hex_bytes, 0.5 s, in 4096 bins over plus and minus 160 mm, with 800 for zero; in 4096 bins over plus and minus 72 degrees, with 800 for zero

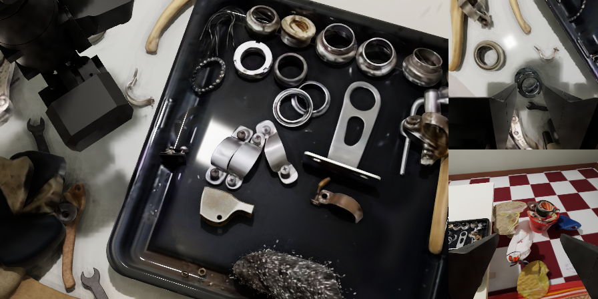R 365 474 47, 33 62 71, 90 0 -43, 85. L -143 714 309, 11 99 7, 54 0 -84, 32. Camera 749, 0 95 31, 100 0 0

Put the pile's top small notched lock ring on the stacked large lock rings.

80080080080080080002D7E47F48A3800802805AE4
